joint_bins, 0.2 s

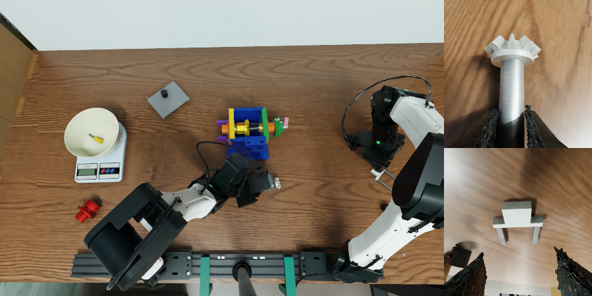R joints -15 118 81 -69 26 -61, 283 -409 60, -35 -36 -87, 74 -68 -2, 48. L joints -44 101 34 17 25 24, 221 -54 22, 14 -70 -70, -97 -23 3, 16. Camera 68 33 799, 34 4 -94, 0 -100 -4

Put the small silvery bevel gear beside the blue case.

128 128 128 128 128 128 132 124 113 149 71 114 154 0
